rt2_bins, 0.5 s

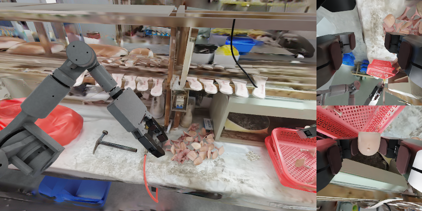R 496 -618 240, 46 16 -87, -33 94 0, 45. L 470 -17 173, -24 -60 -76, 97 -21 -13, 79. Base. Camera 56 3 701, 80 0 -60, 0 -100 1

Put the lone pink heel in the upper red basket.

0 128 107 109 118 138 136 143 128 128 128 128 128 128 57 128 128 128
